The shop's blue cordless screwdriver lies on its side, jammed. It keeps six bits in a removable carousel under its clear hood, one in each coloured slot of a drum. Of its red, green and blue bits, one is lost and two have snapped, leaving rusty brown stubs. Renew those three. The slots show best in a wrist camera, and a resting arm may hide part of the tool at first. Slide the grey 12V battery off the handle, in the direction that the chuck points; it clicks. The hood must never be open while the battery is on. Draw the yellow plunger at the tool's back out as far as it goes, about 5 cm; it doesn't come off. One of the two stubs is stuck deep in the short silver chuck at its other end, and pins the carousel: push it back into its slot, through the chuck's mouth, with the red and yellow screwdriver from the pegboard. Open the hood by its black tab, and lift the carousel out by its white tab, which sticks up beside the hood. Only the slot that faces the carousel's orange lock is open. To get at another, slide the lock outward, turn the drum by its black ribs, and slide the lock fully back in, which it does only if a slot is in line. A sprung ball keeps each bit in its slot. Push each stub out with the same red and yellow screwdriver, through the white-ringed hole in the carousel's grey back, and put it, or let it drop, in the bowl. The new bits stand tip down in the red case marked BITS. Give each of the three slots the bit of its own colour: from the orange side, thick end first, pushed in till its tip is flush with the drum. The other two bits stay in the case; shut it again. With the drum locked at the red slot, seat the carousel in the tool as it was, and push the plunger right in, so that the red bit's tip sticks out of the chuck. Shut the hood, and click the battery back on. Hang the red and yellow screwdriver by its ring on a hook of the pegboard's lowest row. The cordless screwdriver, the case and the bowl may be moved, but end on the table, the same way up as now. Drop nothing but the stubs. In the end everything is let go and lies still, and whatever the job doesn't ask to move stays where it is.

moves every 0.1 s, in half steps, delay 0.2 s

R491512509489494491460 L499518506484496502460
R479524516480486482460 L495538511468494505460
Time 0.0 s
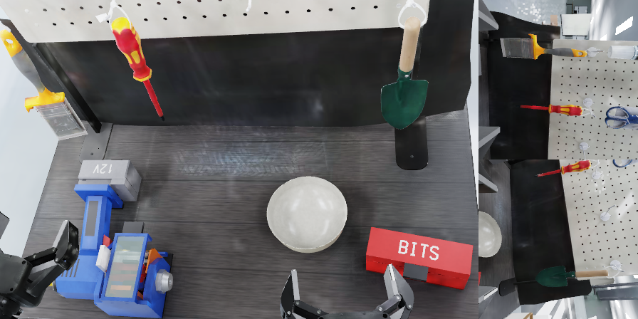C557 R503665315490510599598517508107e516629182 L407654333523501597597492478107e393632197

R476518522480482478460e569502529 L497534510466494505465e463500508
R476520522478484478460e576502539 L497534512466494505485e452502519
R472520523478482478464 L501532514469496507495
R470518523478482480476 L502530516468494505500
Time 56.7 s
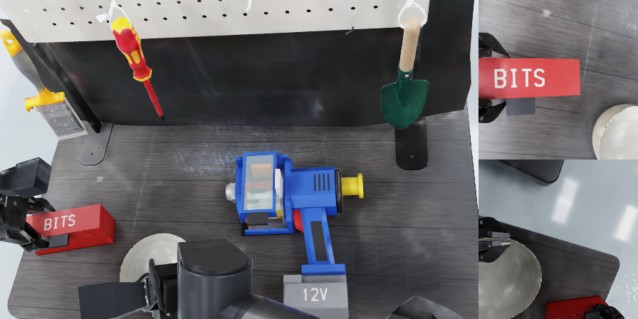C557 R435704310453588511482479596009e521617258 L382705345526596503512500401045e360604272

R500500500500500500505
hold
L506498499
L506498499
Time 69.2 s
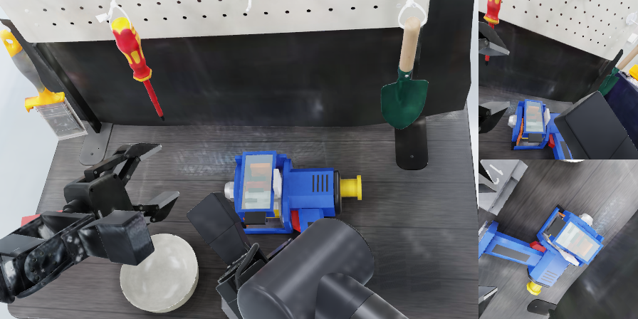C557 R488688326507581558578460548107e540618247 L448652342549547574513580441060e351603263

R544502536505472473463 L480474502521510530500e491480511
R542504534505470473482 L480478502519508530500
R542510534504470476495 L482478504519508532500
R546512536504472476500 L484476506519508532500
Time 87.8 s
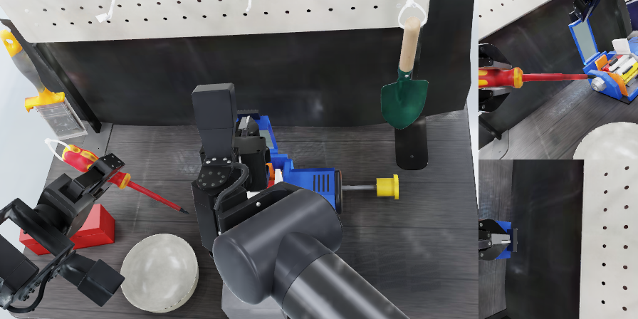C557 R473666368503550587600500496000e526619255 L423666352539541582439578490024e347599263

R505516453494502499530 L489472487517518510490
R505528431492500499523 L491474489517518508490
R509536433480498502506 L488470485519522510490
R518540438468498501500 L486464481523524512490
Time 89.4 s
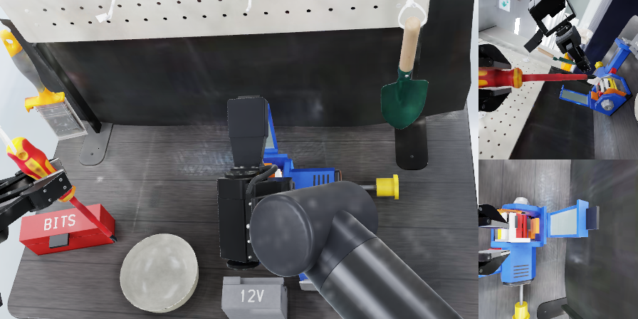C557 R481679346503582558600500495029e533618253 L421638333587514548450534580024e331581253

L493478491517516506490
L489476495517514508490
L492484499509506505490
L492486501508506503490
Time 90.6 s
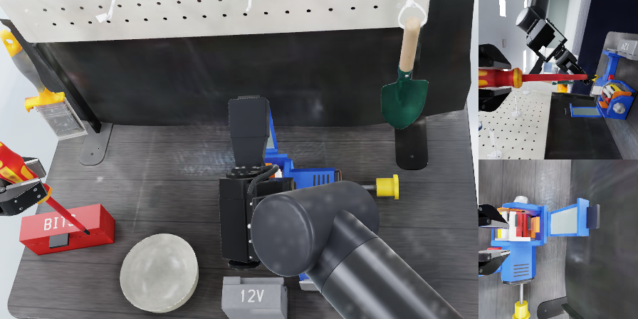C557 R481680345502582557600500495029e534617253 L419631329594515531467514593024e330577252

L496496502
L496496502
L496496502
L496496502
L496496502
L496498502
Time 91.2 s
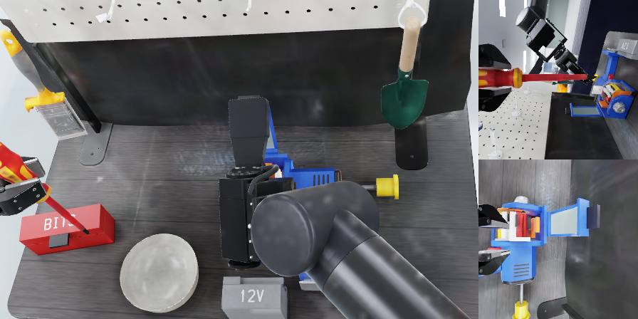C557 R481679346503582557600500495029e534617254 L419631329594515531467514593024e329577252

hold
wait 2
R500524518
R502548536
R501546532
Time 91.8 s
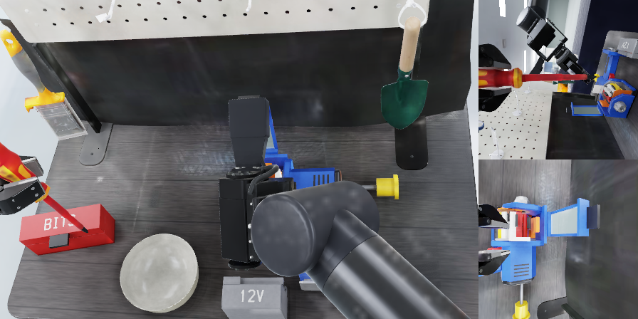C557 R481681347503582558600500495029e533617255 L419631329594514531467513593024e329577252

R501542528
R499544530
R498526518500500500471
R499506506500500500471
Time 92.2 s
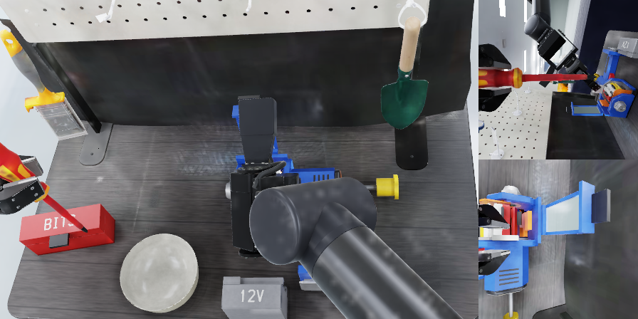C557 R482691354503582558600500495029e528616258 L418630329594514531467513593024e329577252

R496500502500498500483
R498500500500498500494
R498500500500500500494
R498500500500500500494
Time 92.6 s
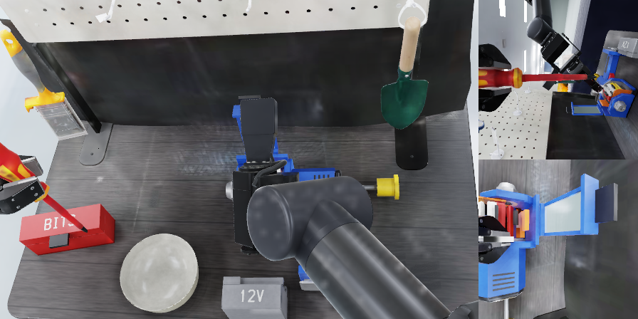C557 R482692355503582557600500495007e525615260 L418630329594514531467513593024e329577252

R498488500
R498478500
R498458502
R499442506
R499430510
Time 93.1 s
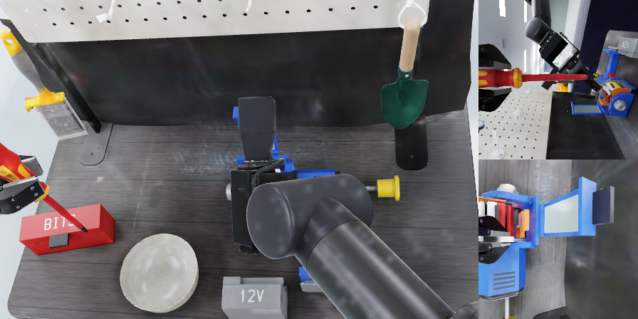C557 R482689353503583556600499496007e527615260 L418630329594514531467513593024e329577252

R499424512
R497422512
R497422510
R497448510
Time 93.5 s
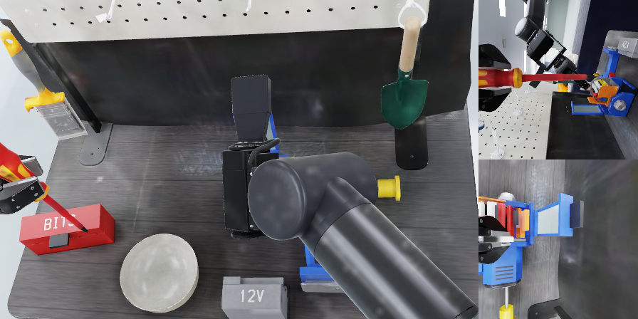C557 R482677353503583556600499496007e530613260 L418630329594514531467513593024e329577252

R497474510
R498490504
R498492504
R498492504
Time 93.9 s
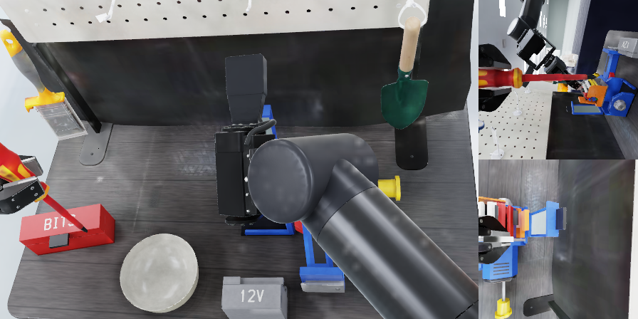C557 R482671354503582557600499496007e532612261 L418630329594514531467513593024e329577252

R496492504
R496492504
R496492504
R496492504
R496492504
R498492504
R498494504
R498496502
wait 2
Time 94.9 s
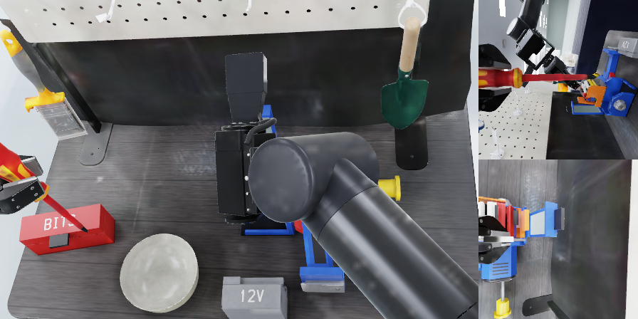C557 R482670354503582557600500495007e533612260 L418630329594514531467513593024e330577252

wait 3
R489496491509488493494 L510496503
R480492478519476486494 L521494506
R476498464519472484494 L520496502
R476502462518472482494 L514498499
R476500464520472482494 L508502499
R474500464518472482494 L510502499
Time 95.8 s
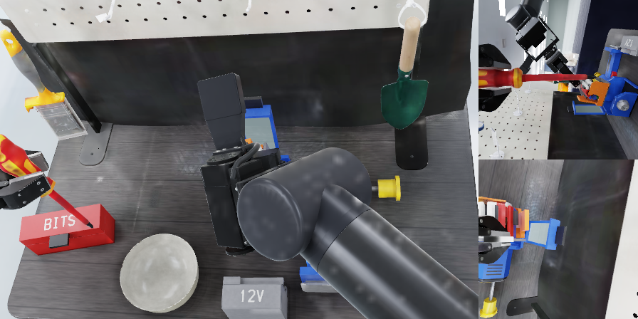C557 R478668350500572569598487513007e537613257 L421630330594514532466513593024e330577253

R476500464518474482494 L508502499
R477498466520472482494 L508502499
R477498466521472484494 L508502501
R479500466518472482494 L508502501
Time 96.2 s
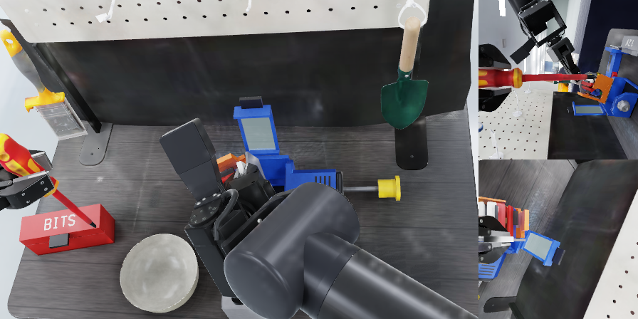C557 R472667344494561579592472529007e542613254 L422630330594514532467513593024e330578253

R479498470520474482494 L506502501
R479500470520474482494 L506504501
R477502470520472482494 L508504501
R477502472520472482494 L508502499
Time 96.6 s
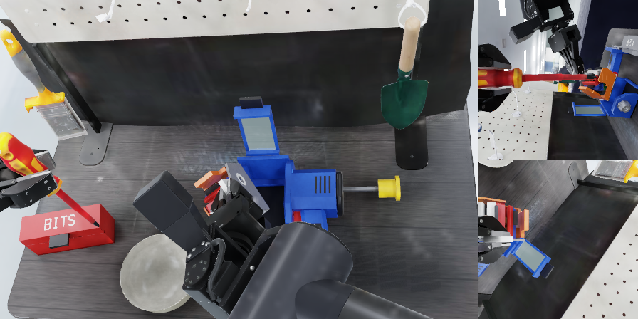C557 R468666338485550585580455540007e545611253 L423630331594514531467513593024e331578254

R479502474520474482494 L506502499
R480504476520474482494 L508502499
R480506476520472482494 L508502499
R480506476520472482494 L508502499
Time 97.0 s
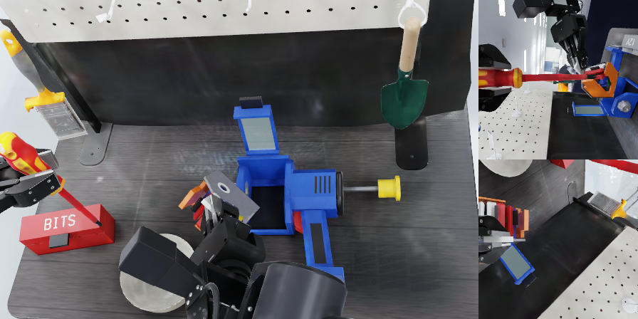C557 R463666333473539588564439546007e548610253 L424630331594514532467513593024e331578254

R482508478520474482494e506496497 L508504501
R482508480520474482494e504498500 L508504501
R484512479520474482494 L506504499
R484512481520474482494 L506504499
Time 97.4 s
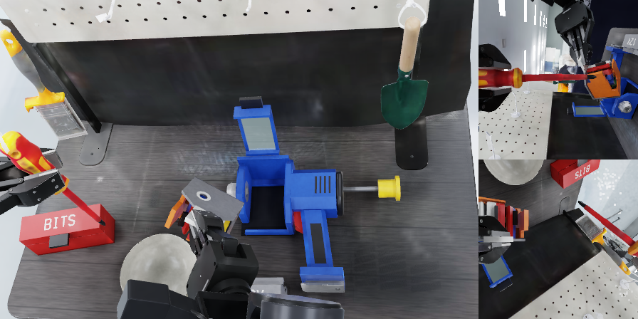C557 R457666328459530586546425547007e549608254 L425630331594514531467513593024e331579255

R484512485520474482494 L506506499
R480512484522474482494 L506506499
R480512484522474482494 L506506499
R480512484520472482494 L506506497
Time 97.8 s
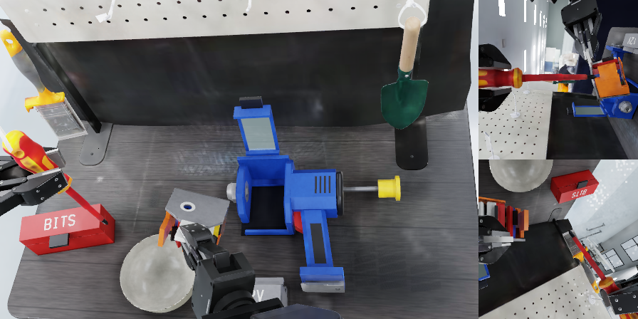C557 R453668325446522581527413542007e549606256 L425631332594514531467513593024e332579256

R482512486522472482494 L510516497
R481510486522474482494 L514526499
R480512484520474482494 L514542495
R481510486521474484494 L509552491
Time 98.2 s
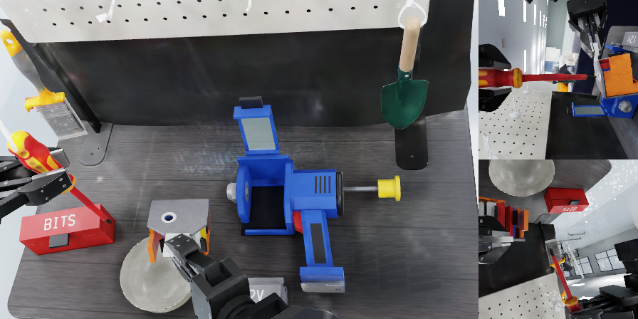C557 R449670321433519572508405531007e547604259 L427633332594514532467512593024e333581257

R491508493513486489494 L507540489
R491510493515484488494 L503518494
R482510486521476484494 L502504498
R479510492515484488494e485502508 L502502498
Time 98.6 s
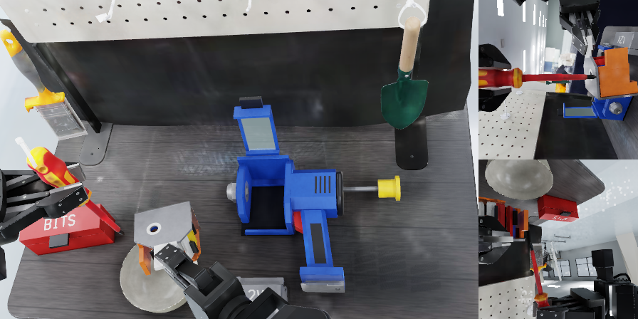C557 R445671318425517563495402520007e545603262 L428639331594514531467513593024e335584258

R482508500508494495494e486510501 L504502498
R484506502504496498494 L504502498
R484504502 L504502496
R486504503504498498494 L504502496
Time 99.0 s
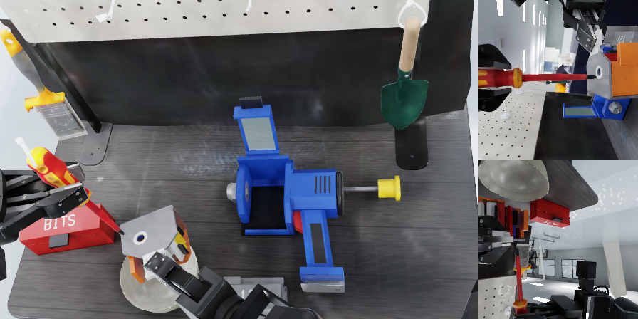C557 R441673317420518558488402513007e542603264 L428639331594514532467513593024e335584258

R488506501506498497494 L502502498
R488506499504498498494 L502504498
R492506499502498498494 L502504498
R498502500 L504502496
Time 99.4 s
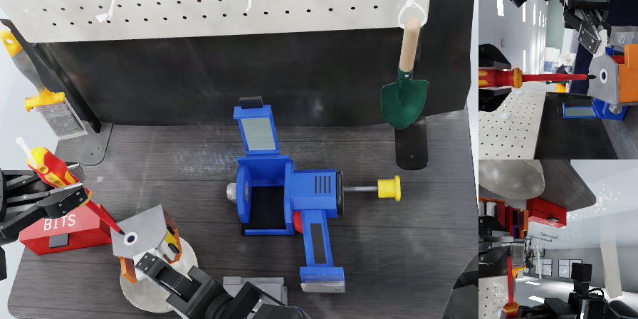C557 R438674317419518557486402511007e540603265 L428639331594515532467513593024e335584258

L504502496
L504502496
L504502496
L504502496
L502504498
L502504498
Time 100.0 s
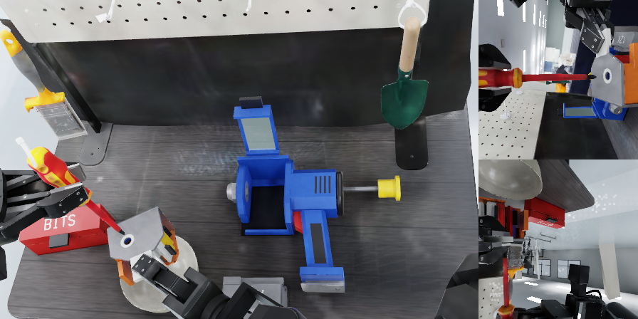C557 R437674317419518556485402511007e539604265 L428639331594514531467513593024e335584259

L502504498
L502504498
L502502498
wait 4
L504510500496502504490
L506520503493506507490
L506518503496504504490
L504518504
L504524498
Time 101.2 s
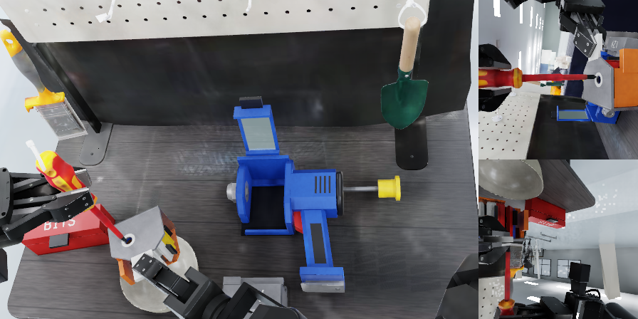C557 R437674317419518556485402510007e539604265 L429642331594518529469515594024e336585260

L504528496
L504530498
L502530496
L502526496
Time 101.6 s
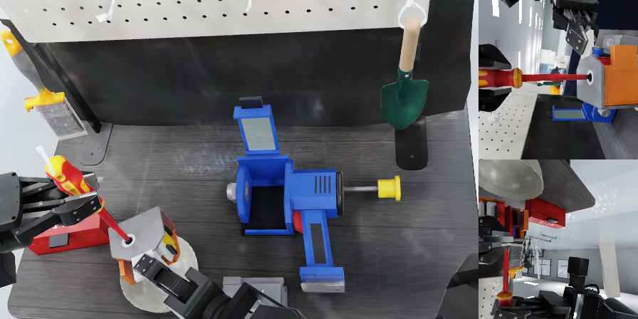C557 R437674317419518556485402510007e539604265 L430647331594518529468514594024e338587261

L500516496
L502512498
L502514498
L502516498
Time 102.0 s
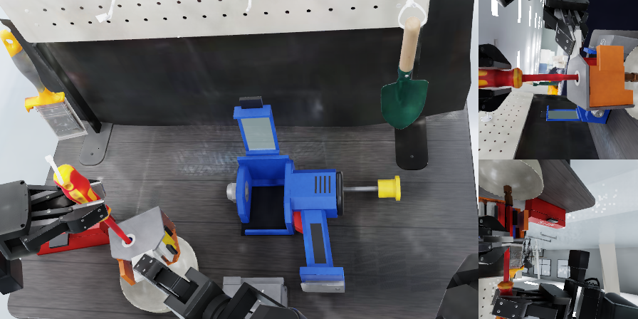C557 R437674317419518556485402510007e539604265 L430650331594518529468515594024e339589262

L502518498
L502514498
L500508498
hold
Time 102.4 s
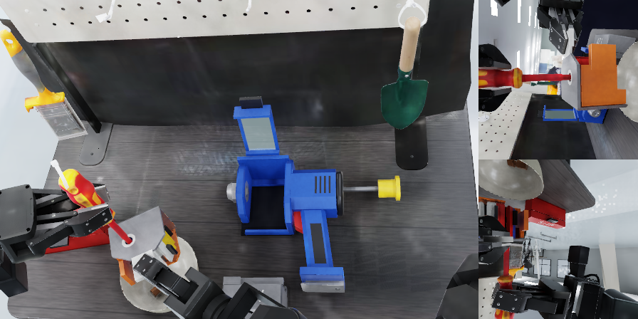C557 R437674317419518556485402510007e539604265 L431653330594518529468515594024e340590262

hold
hold
L496472502
L493442507
L489424511
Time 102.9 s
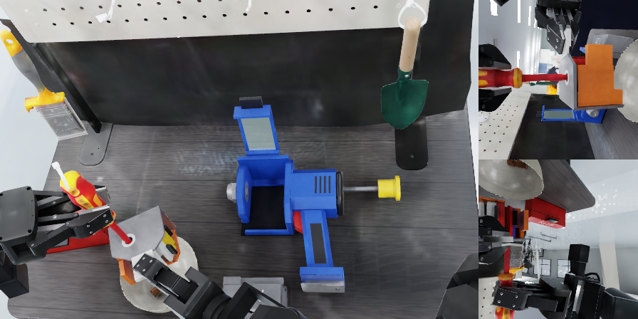C557 R437674317419518556485402510007e539604265 L430652330594519529468515594024e339589262

L489422513
L495422513500494500490
L503420512500488502490
L505440508502492500490
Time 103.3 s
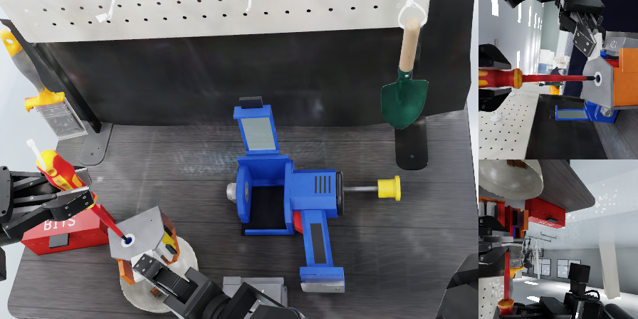C557 R437674317419518556485402510007e539604265 L428639332593520530467516593024e335582259

R503498506488508505494 L507462505502494500490
R507494511475514511494 L507482505498490502490
R507492509469516515494 L507482505500490502490
R507490509469516515494 L504486504500492502490
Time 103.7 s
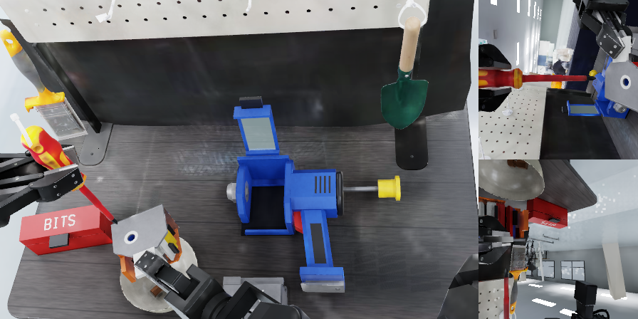C557 R438674319422520559490403520007e540604264 L430631333591521536460515590024e332578256

R507490507469516513494 L504488504500494502490
R507490507469516513494 L506488503500494500490
R505490508469516515494 L505490506500492500490
R505488510469516515494 L504492504500492502490
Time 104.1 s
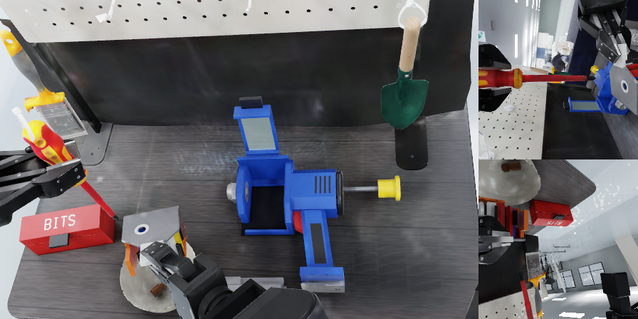C557 R441672321428527564503409542007e543604262 L431629333589522541455515588024e331576255

R505488510469516515494 L504490504500492502490
R505488508469516515494 L504488504500494500490
R503490508469516515494 L504490504500494500490
R505490508471516513494 L505492506500492502490
